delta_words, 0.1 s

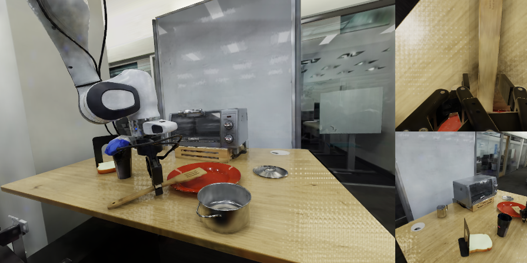R -140 229 471, 6 100 0, -41 2 91, 42. Camera 250, -1 13 99, 100 7 0

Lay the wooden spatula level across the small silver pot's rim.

R right 3 away 2 tipaway 1 ccw 1 close 1
